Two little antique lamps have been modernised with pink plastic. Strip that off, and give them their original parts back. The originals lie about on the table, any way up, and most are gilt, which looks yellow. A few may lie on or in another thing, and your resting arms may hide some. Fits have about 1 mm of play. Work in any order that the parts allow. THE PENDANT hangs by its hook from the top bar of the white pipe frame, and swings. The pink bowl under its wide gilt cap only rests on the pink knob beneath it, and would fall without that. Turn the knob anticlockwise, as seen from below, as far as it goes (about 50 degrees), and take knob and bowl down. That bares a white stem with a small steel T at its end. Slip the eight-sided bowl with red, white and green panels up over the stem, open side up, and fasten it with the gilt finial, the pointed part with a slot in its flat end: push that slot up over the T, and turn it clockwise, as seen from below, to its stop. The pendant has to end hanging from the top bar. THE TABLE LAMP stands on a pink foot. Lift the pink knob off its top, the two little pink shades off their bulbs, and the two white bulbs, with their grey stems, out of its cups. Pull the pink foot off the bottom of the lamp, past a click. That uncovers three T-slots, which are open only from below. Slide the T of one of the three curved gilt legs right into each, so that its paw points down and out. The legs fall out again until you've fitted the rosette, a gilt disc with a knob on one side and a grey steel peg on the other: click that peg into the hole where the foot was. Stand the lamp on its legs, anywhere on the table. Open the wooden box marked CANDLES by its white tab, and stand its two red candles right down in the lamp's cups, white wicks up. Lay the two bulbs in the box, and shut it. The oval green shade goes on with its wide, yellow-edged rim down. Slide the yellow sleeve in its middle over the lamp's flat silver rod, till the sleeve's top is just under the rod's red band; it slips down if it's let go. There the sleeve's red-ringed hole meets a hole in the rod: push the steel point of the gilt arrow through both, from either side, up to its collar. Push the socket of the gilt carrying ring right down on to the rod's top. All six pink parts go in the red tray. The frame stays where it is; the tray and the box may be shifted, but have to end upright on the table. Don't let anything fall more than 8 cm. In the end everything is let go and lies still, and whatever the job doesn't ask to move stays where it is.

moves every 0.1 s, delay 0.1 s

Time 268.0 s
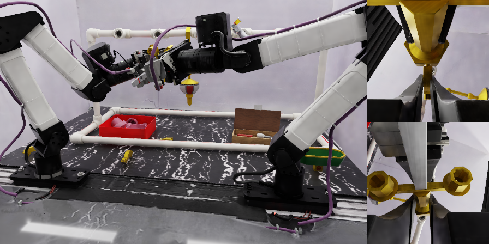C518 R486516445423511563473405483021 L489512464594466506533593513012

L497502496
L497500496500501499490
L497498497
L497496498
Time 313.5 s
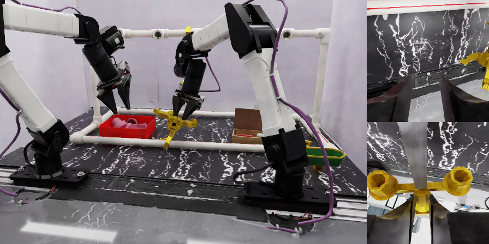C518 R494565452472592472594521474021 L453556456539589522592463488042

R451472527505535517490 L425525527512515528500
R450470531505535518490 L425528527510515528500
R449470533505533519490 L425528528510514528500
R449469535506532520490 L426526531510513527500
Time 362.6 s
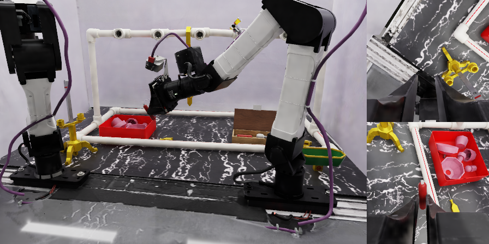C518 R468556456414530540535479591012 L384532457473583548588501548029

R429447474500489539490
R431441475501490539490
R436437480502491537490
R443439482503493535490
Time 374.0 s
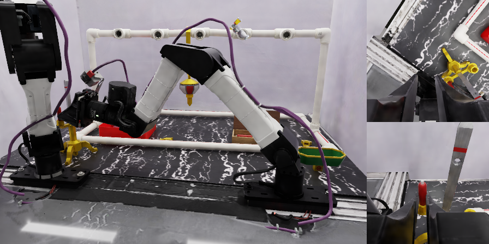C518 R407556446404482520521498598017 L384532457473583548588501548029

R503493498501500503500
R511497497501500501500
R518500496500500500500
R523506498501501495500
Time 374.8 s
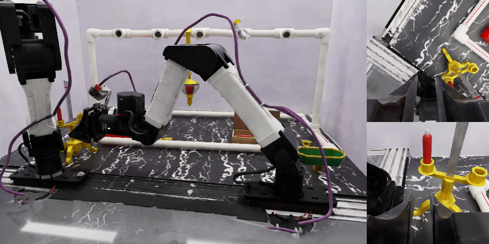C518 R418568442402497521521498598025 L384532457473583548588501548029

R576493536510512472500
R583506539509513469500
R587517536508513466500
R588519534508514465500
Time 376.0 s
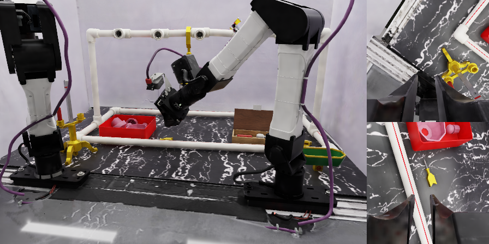C518 R488571470441556558537454581025 L384532457473583548588501548029

R593504528503511464500
R591496526503511464500
R588488526504510464500
R581488525500508466500
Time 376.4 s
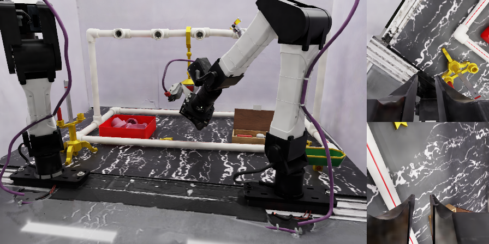C518 R515576477471571564530443576025 L384532457473583548588501548029

R575490525496506469500
R567501524489505475500
R561515521483504479500
R551525514480503485500
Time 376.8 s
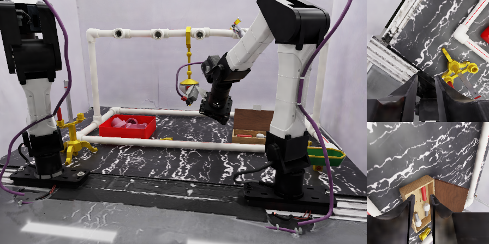C518 R536575486496577564522438575025 L384532457473583548588501548029

R542526509480501490500
R532520507483501495500
R526515509486501498500
R516507506491500500500
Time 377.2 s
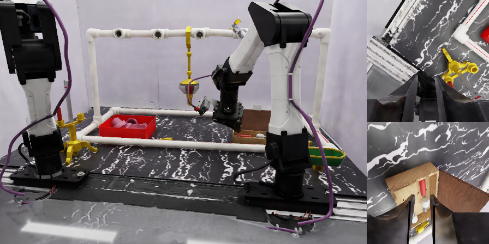C518 R549584490508586550521450584025 L384532457473583548588501548029

R508501503494498500500
R502497499495497500500
R500496500496497501500
R500496500497498501500
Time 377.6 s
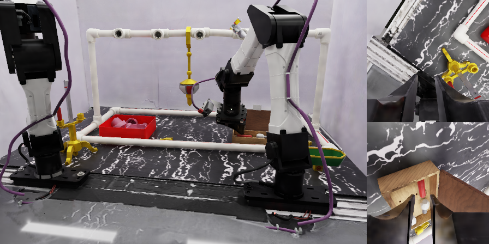C518 R552587491509588546522453586025 L384532457473583548588501548029

R500495501497498501500
R501496501
R502498500
R502500499
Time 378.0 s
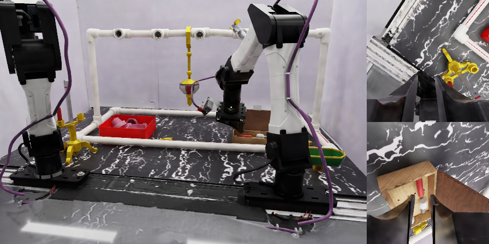C518 R551585492507589545521454587025 L384532457473583548588501548029

R502502498
hold
hold
hold
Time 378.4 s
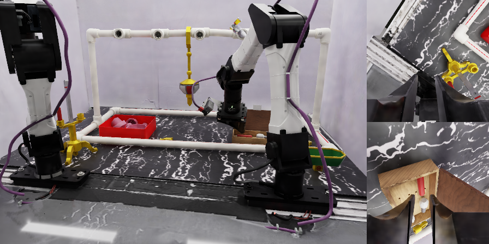C518 R552586491507590543520456588025 L384532457473583548588501548029

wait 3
R499503500500498499500
R499506498500495499500
R499508499499496499500
R499511500499497499500
R500513500
R500514500497499499500
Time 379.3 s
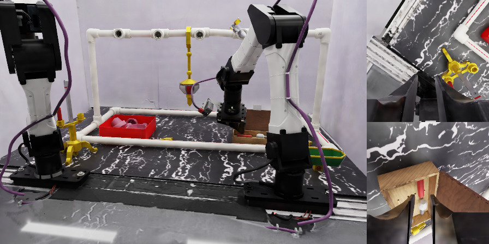C518 R552587491507590543517457588025 L384532457473583548588501548029

R501512502
R500509504
R500507506499500500500
R499505508
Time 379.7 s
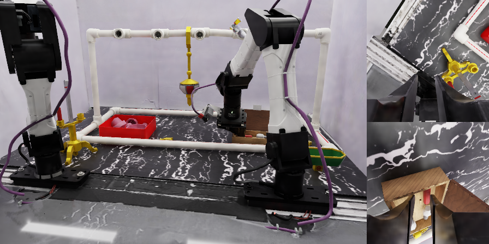C518 R552591491508592539517460590025 L384532457473583548588501548029

R499503507
R499502503
hold
hold
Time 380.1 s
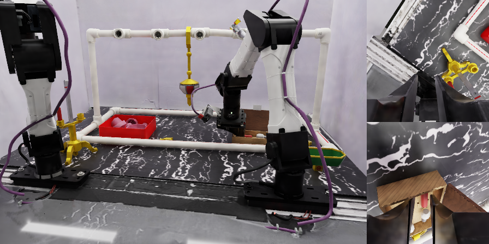C518 R552592492508592539517460590025 L384532457473583548588501548029

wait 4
R500501501500500500475
R500501500500500500475
R500501499500500500485
R500500498499500500490
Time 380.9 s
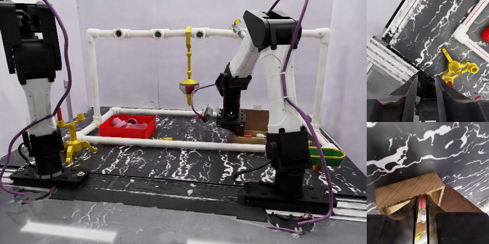C518 R552592493508591540517459590011 L384532457473583548588501548029

R500500498499500500489
R500500498499500500489
R501500498
R501500498
R501500498
R501500498
R501500498
R501500498
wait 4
R502493494497500499490
R503486489495500499490
R502474495499501500490
R500464505504503501490
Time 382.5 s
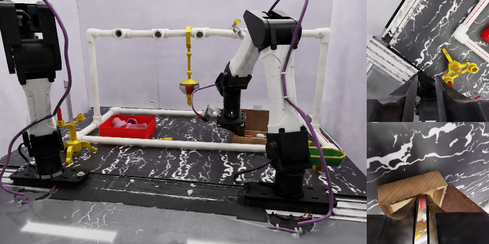C518 R553592491508593536516463591011 L384532457473583548588501548029

R491459509510503502490
R483458512515503503490
R472461507518503505490
R463464502519502507490
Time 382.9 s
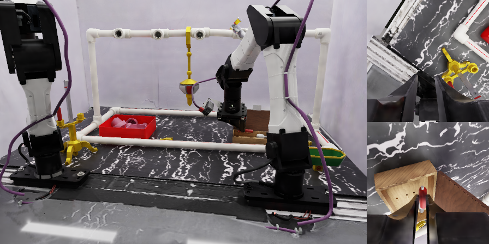C518 R552585492507592539518460590011 L384532457473583548588501548029

R448469494519501512490
R440472488518500516490
R428472484516498523490
R418472482513496530490
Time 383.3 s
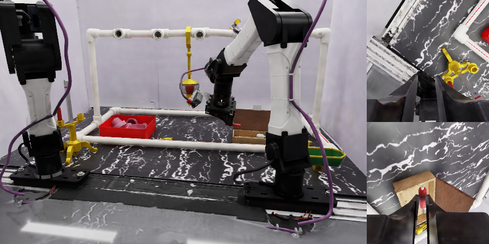C518 R538578488498587549520452585011 L384532457473583548588501548029

R411469486509495535490
R408467490506494539490
R407462492505494540490
R406455494506494541490
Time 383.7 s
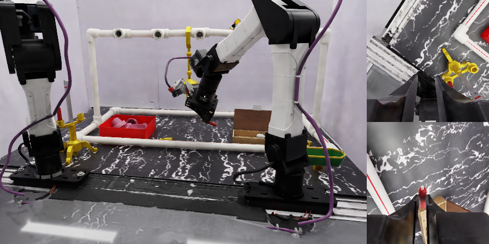C518 R515573482473581552527454585011 L384532457473583548588501548029

R402446493506492542490
R400438493507491543490
R399435491505490543490
R399436489503489542490
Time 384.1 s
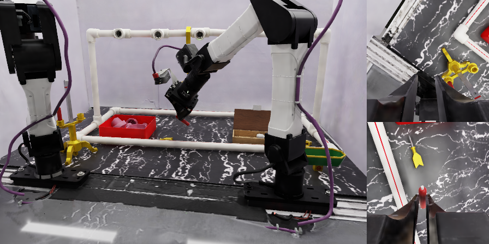C518 R492567477447570548533465588011 L384532457473583548588501548029

R400439489501488541490
R401444489499487540490
R404445488498487539490
R407441486498487540490
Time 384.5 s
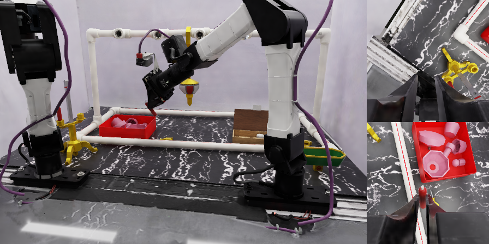C518 R466556473423550540533478592011 L384532457473583548588501548029

R408436484499486540490
R409433481500486540490
R413441481500486537490
R418451480500486534490
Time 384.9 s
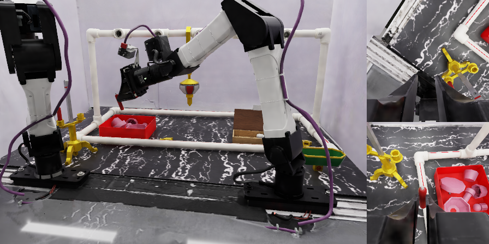C518 R442548470408528528527492596011 L384532457473583548588501548029

R429462482501487529490
R439470484502489526490
R457476487504492521490
R470479489505494519490
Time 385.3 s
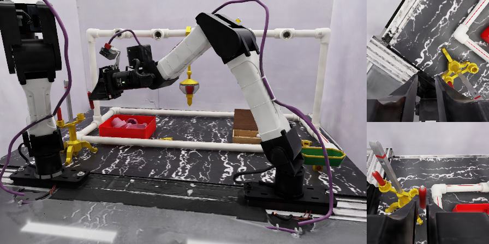C518 R422547466402511518518500598011 L384532457473583548588501548029

R482488490504496514490
R488494491504497511490
R490492491503498509490
R492489490503498508490
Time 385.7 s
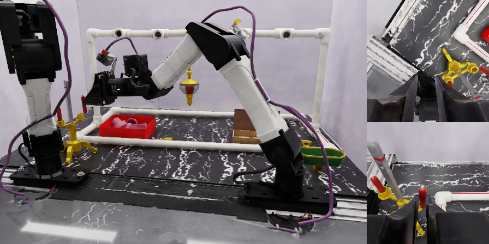C518 R418550466401505516516501599011 L384532457473583548588501548029

R493487490503498508490
R493487490503498507490
R494488490502498507490
R494490489502498506490
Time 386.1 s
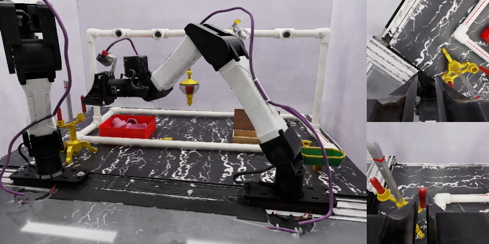C518 R418550466401503516516500599011 L384532457473583548588501548029

R495491491502498506490
R497494494501499504490
R499497498
R501498501
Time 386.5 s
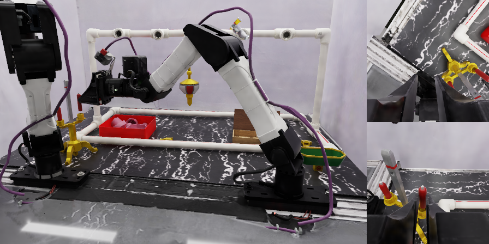C518 R416548463401499514514500599011 L384532457473583548588501548029

hold
hold
hold
hold
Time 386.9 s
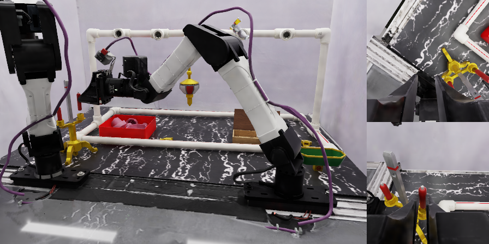C518 R416547463401498513514500599011 L384532457473583548588501548029

R500501500
R500502499
R500503498
R500505498
R499505499500499499490
R498504499
R498505499
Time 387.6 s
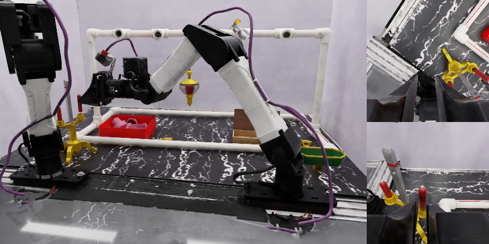C518 R417549463401499514514500599011 L384532457473583548588501548029

R498504500500500499490
R499503500
R499503500
R499502500
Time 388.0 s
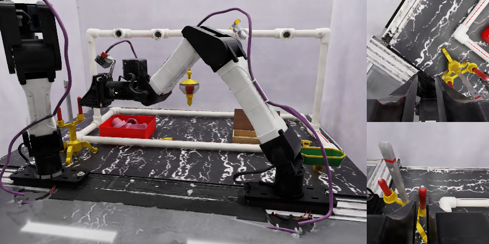C518 R417550463401500514514501599011 L384532457473583548588501548029

R499502500
R498501499
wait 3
R499501499
R499502500
R499504500
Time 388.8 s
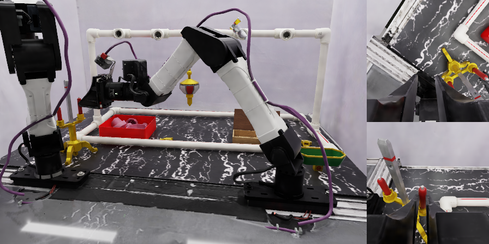C518 R416551463401500513513501599011 L384532457473583548588501548029

R499506500
R499508500
R500508500
R500505499
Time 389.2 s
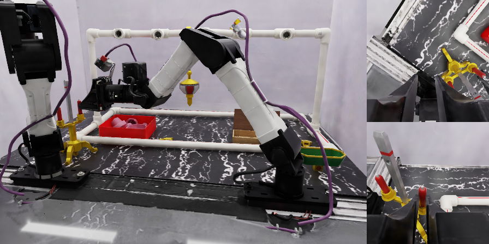C518 R416553463401500513513501599011 L384532457473583548588501548029

R500503499
hold
hold
hold
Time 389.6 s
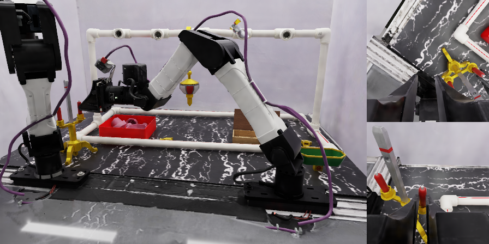C518 R416554463401499513513501599011 L384532457473583548588501548029

hold
hold
hold
hold
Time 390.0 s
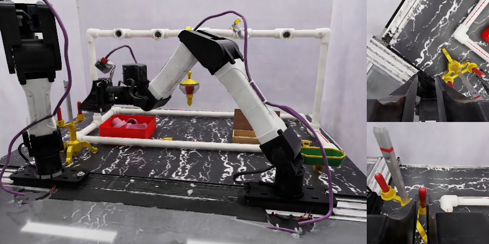C518 R416554463401499513513501599011 L384532457473583548588501548029

hold
R500501500500500499514
R500500500500500499514
R501498499501499501513
R503495498
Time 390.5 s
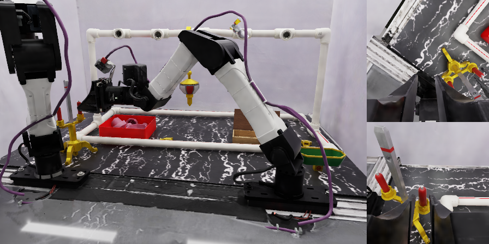C518 R416554463401499513513501599023 L384532457473583548588501548029

R514498498498500501500
R525500498495501500500
R540496503487505500522
R549484508480508501522
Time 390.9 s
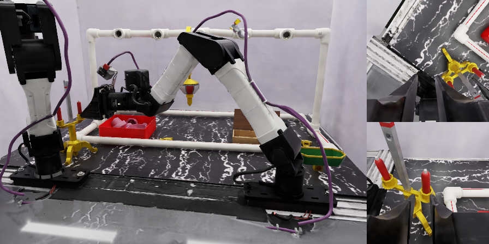C518 R420562460401504513513504599027 L384532457473583548588501548029

R564467519474516505516
R575456528470521507500
R582462528467525508500
R583472527465528508500
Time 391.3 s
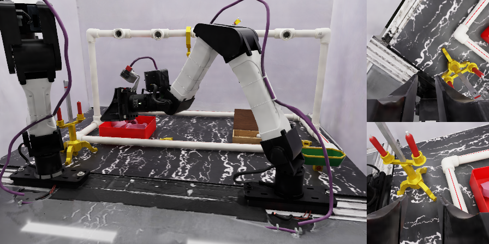C518 R439561462403511523525527593046 L384532457473583548588501548029

R584484525463530508500
R584492523463530508500
R585493525464532511500
R586492526465533513500
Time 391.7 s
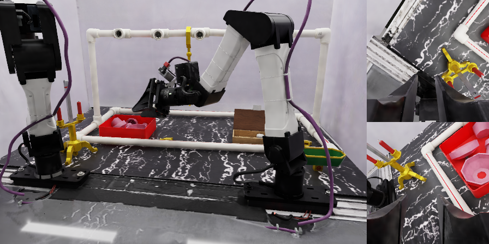C518 R464559468412518544546556569046 L384532457473583548588501548029

R586493525467535515500
R586494524467536516500
R585498521468536518500
R585503519469536519500
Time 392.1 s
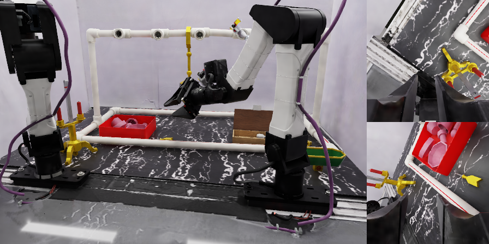C518 R490559476428525564555578531046 L384532457473583548588501548029

R585509514469536519500
R584513510469535518500
R585513507469535518500
R585513505470534518500
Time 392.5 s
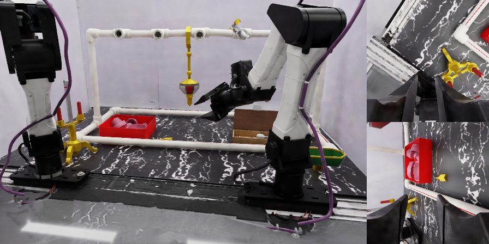C518 R516562481449536578545589489046 L384532457473583548588501548029

R586514504468536518500
R585514504467538517500
R578506509467539514500
R573494518470539510500
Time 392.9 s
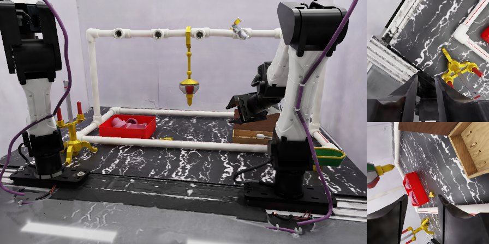C518 R541568483471552580524585454046 L384532457473583548588501548029

R562491523472536505500
R554497521471534501500
R543503514473530498500
R537502509475527496500
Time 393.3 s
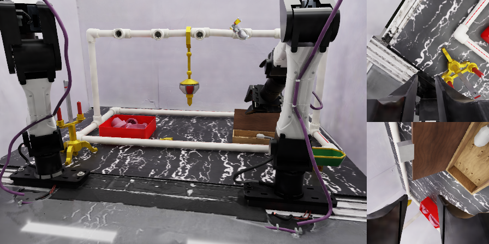C518 R560564494493570571498571430046 L384532457473583548588501548029

R528497507482521496500
R522492509487517496500
R513492505492511497500
R509493501494508497500
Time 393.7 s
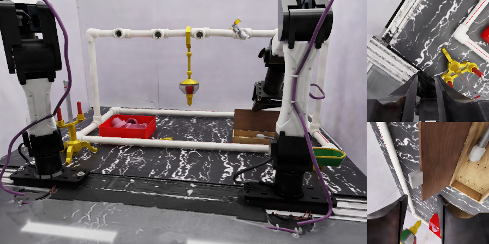C518 R567563499507580560487560421046 L384532457473583548588501548029

R508495496496506498500
R508495496497505498500
R507493498498504499500
R507492499499504499500
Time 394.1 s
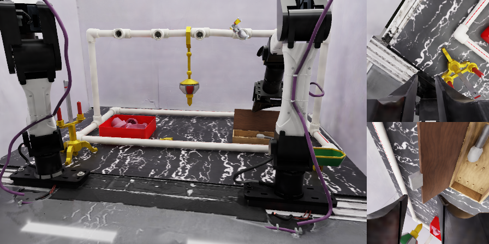C518 R567564499509582557485557419046 L384532457473583548588501548029

R506492500499503499500
R505494500
R503497499
hold
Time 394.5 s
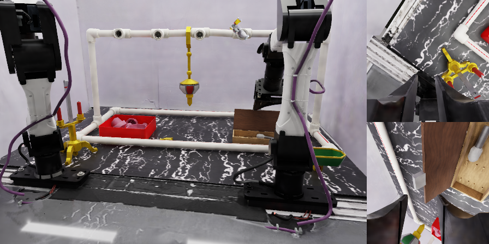C518 R568562499511582556484557419046 L384532457473583548588501548029

hold
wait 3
R500505504499500500500
R501511507498499500500
R501510507
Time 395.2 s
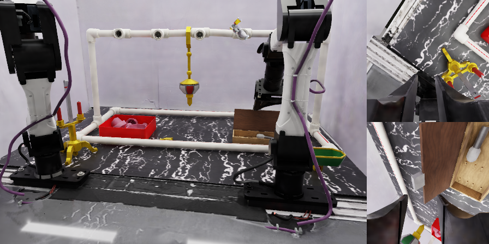C518 R568562499512583555484556419046 L384532457473583548588501548029

R502514507497499501500
R501513507
R501511509498499500500
R500509508
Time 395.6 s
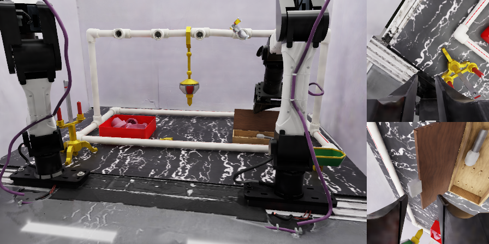C518 R569566500511585552483553417046 L384532457473583548588501548029

R500508509499499500500
R500509507
R501510508498499500500
R501510508
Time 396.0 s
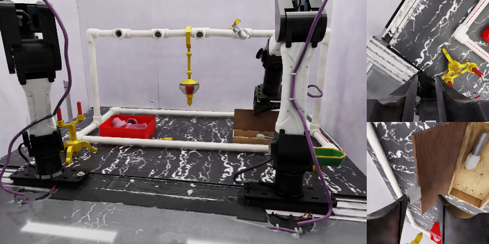C518 R569569501511586550483551416046 L384532457473583548588501548029

R501507507
R500506504
R500503503
R500502503
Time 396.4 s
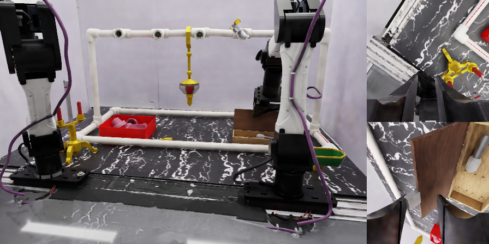C518 R569570502511586549483550415046 L384532457473583548588501548029

R500502503
R500502503
R500502503
R500501503
R500500503
R500499502
hold
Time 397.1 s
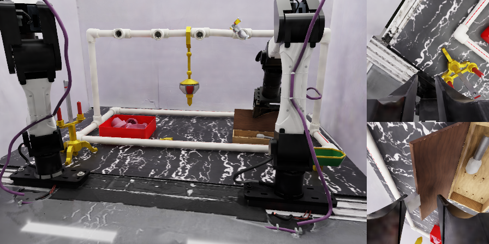C518 R569571503511587549483550415046 L384532457473583548588501548029

hold
hold
hold
R498496491
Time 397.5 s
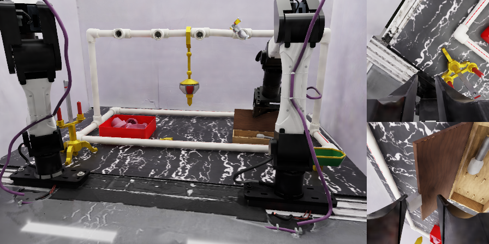C518 R569571503511586549484551415046 L384532457473583548588501548029

R497492483
R495488477503500500500
R494485470505500500500
R494482469511499498500
R496480474516500497500
R497485477520500496491
